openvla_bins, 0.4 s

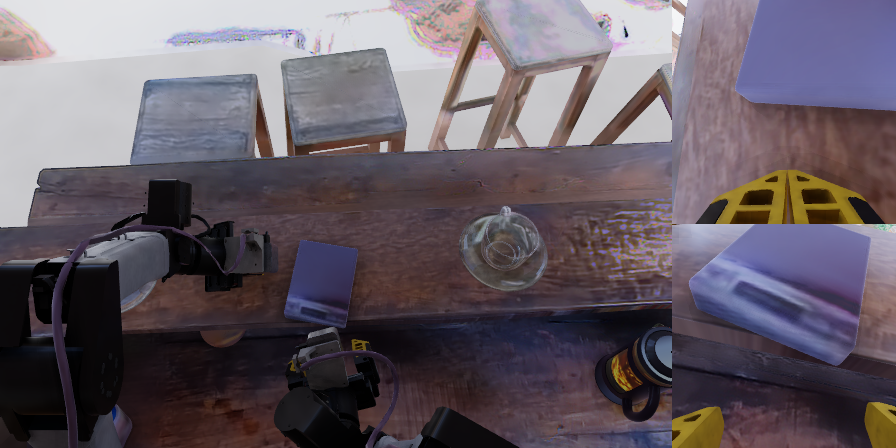R -7 195 818, -7 -52 85, 96 -27 -8, 70. L -117 58 876, 70 10 71, 4 98 -17, 0. Camera 956, 0 -49 -87

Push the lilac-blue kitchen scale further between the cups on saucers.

125 125 135 128 131 137 190 128 128 128 128 128 128 0
